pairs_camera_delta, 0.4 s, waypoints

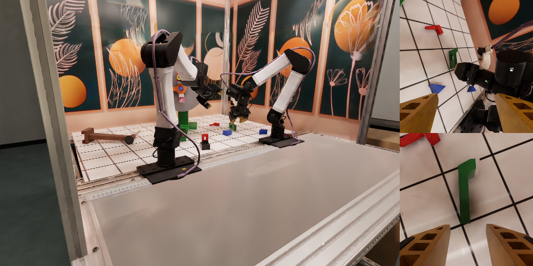R 214 -66 1268, -12 70 70, 97 -6 22, 40. L 75 -171 1109, 48 21 85, 61 -77 -16, 65. Camera 328, 0 -96 -26

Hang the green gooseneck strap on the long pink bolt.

R: position x=-9 y=+26 z=+24 rotation rx=-0.3 ry=-1.8 rz=-0.7 grip=-1 | L: position x=+0 y=+0 z=+0 grip=+1
